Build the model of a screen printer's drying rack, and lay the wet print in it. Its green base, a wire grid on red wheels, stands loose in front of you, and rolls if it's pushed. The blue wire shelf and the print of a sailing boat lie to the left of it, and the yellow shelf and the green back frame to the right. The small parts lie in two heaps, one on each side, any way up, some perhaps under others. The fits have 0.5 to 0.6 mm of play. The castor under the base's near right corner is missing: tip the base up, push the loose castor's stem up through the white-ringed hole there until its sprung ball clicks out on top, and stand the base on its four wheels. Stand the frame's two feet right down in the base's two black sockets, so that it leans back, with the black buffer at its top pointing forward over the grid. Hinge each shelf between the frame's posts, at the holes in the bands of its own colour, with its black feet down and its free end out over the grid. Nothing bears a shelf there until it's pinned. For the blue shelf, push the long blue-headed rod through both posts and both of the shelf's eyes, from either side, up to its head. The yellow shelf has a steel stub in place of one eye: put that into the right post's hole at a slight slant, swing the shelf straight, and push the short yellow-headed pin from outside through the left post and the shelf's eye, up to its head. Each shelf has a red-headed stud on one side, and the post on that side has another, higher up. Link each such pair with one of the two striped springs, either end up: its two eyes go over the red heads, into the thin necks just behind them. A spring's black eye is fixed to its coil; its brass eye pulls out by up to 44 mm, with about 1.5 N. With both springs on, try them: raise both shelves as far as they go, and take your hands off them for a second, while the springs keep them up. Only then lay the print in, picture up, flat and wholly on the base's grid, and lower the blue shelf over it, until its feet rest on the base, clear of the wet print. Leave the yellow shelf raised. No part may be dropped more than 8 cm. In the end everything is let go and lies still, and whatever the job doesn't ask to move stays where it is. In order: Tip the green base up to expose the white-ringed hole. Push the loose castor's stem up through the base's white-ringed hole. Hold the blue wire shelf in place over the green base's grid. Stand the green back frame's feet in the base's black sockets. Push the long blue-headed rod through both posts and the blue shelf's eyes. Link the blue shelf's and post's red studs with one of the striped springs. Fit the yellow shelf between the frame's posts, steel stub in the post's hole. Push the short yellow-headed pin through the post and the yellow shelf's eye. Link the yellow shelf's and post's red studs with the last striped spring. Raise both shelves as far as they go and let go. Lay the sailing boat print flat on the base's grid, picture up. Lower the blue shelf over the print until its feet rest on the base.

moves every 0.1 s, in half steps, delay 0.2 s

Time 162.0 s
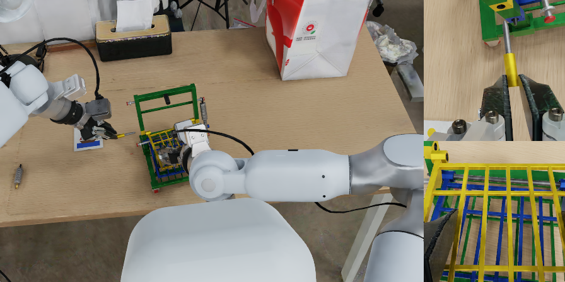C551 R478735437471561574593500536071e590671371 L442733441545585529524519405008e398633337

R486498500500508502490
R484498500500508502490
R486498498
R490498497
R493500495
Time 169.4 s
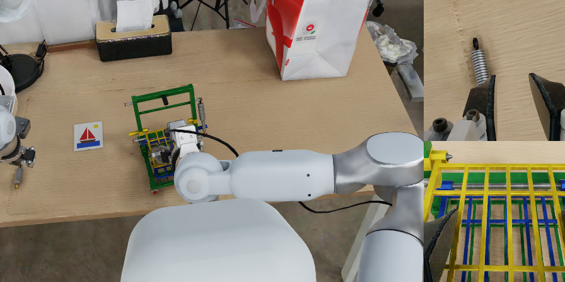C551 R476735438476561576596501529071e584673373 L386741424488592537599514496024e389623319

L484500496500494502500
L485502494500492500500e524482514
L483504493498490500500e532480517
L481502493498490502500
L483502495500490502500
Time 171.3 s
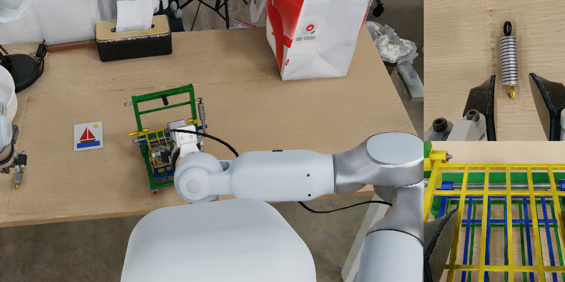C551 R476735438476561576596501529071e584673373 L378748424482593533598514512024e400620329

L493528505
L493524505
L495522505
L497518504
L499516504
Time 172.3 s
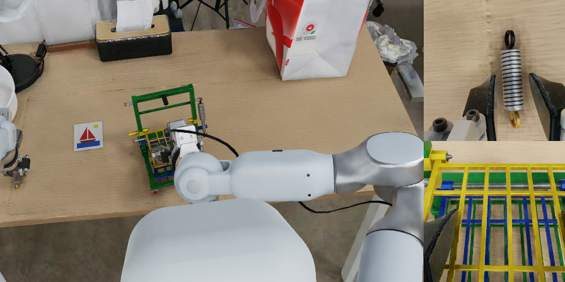C551 R476735438476561576596501529071e584673373 L376756427482593532598515511024e403625336

L500504500500500500476
L500504498500500500485
L500504498500500500486
L498504498498500500486
L498502498498500500486
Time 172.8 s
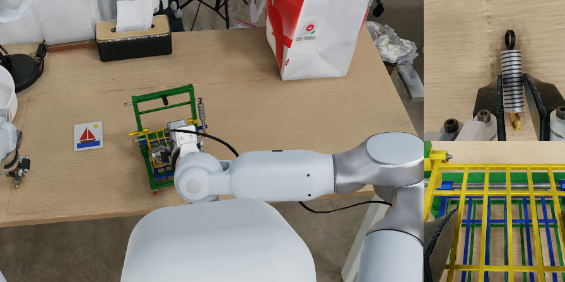C551 R476735438476561576596501529071e584673373 L376757427482593533598515511015e403626336

hold
hold
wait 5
L504478499502500498490
L508454501504498499490
L521442511515496494490
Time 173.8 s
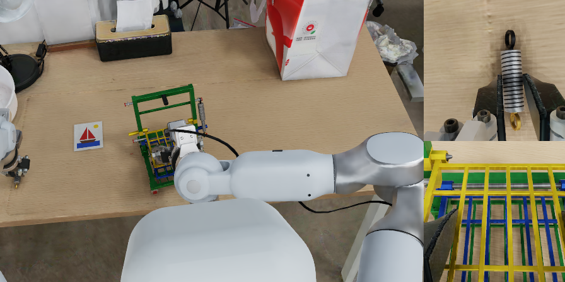C551 R476735438476561576596501529071e584673373 L376757427482593532598515511015e403625336

L533446519526496490490
L549464513531494484490
L557472513535492483490
L559476511535494483490e440510440
L557478509533494485490e438522444
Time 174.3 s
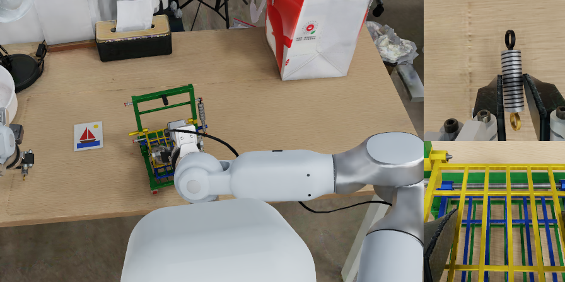C551 R476735438476561576596501529071e584673373 L384748429488587548599505516015e398620328

L553478512531494484490
L553478510529494484490
L545480511526494486490
L541484508524496487490
L536488505522496489490e472530484
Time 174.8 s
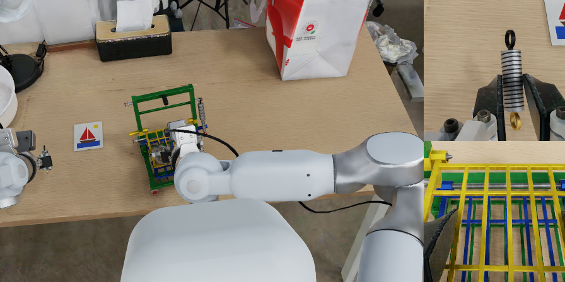C551 R476735438476561576596501529071e584673373 L397744432495572569597488520015e388624318

L534490505520496491490e474532486
L533490507520496491490
L533488507520496491490
L530490504518496491490
L528492504515496492490
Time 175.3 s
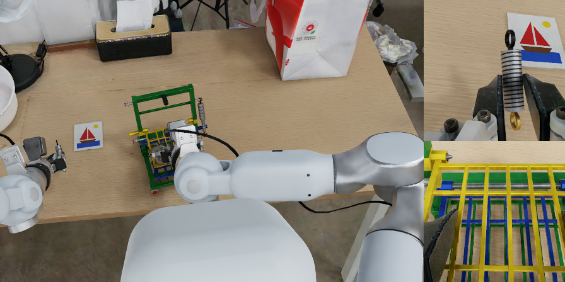C551 R476735438476561576596501529071e584673373 L405741433498559581595477519015e383630316

L525492506515498492490
L525492506515498492490e484534498
L523490506515498492490e483538495
L521492505513496492490
L521492505513496494490
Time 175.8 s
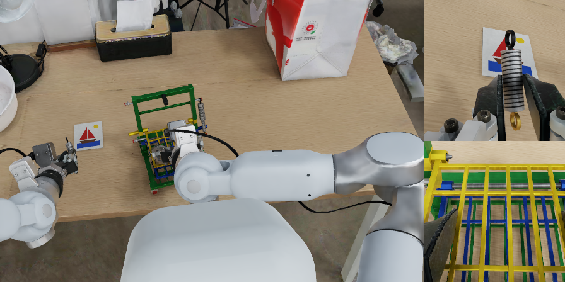C551 R476735438476561576596501529071e584673373 L412739435500547588593468517015e381636317

L521490505513496494490e486540498
L523492506513498494490e483546493
L516492504513496492490
L516494504511496494490
L517492505511498496490
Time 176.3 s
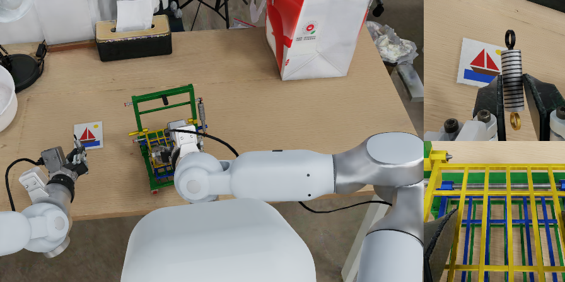C551 R476735438476561576596501529071e584673373 L418737436500536593591461515015e378645317

L521490505513500496490e487548492
L521490505513498494490e482558485
L510496503511494492490
L513494506511496494490
L509492505511496494490
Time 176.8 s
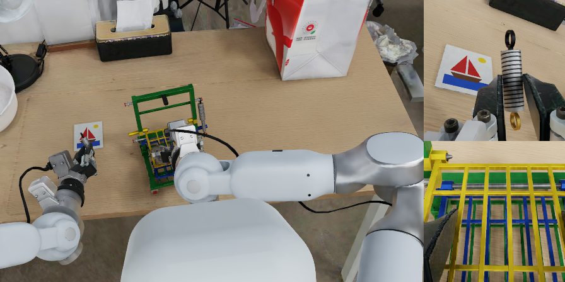C551 R476735438476561576596501529071e584673373 L424736437500525597588455512015e376656317

L507494505509496493490
L506496503509496495490
L507492505511496496490e493560479
L506494503509496495490
L506498503507496495490
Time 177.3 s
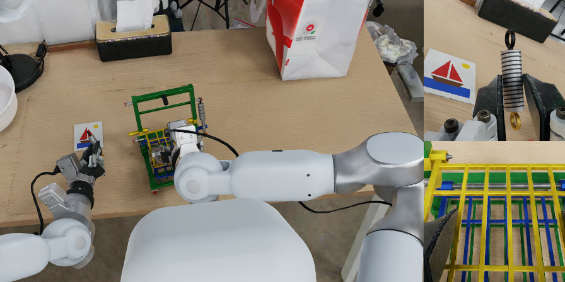C551 R476735438476561576596501529071e584673373 L428734438500517599586450508015e373670313

L507494505509496495490e501556482
L507492505511496494490e503562480
L506498503509496493490
L506498503509496495490
L511492506509498495490
